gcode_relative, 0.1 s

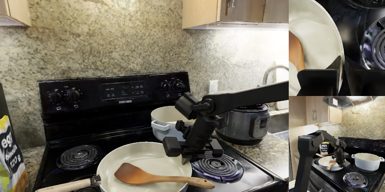R 426 80 48, 37 10 -92, -22 -96 -19, 4. Camera 10 430 417, 87 -43 -26, -45 -89 -2

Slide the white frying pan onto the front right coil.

G91 G1 X-1.4 Y-5.8 Z-0.5 A0.0 B0.0 C0.0 S0.0
